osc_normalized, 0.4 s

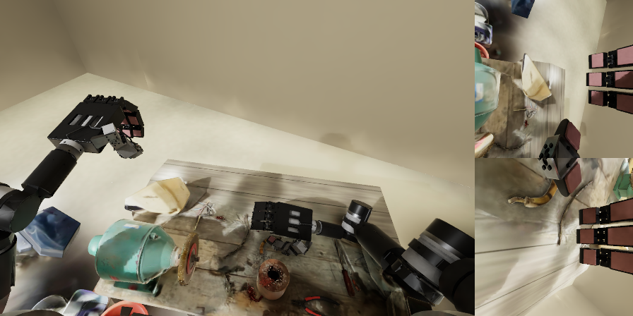R 507 -99 73, -50 74 -44, 77 61 16, 47, tips -26 92 160, -29 138 165, -36 160 143, -32 180 116. L 603 298 434, 43 -84 -32, -82 -51 25, 65, tips -26 -97 159, -18 -165 176, -26 -185 150, -25 -204 122. Base. Camera 109 1 868, 71 0 -71, 0 -100 0

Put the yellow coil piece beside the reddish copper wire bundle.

[-0.007, 0.001, -0.056, 0.023, 0.001, 0.010, 0.21, 0.000, 0.000, 0.000, 0.000, 0.000, 0.000, 0.000, 0.000, 0.000, 0.000, 0.000, 0.000, -0.003, 0.002, 0.014, 0.002, 0.004, 0.000, -0.05, 0.000, 0.000, 0.000, 0.000, 0.000, 0.000, 0.000, 0.000, 0.000, 0.000, 0.000, 0.000, 0.000, 0.000, 0.000]
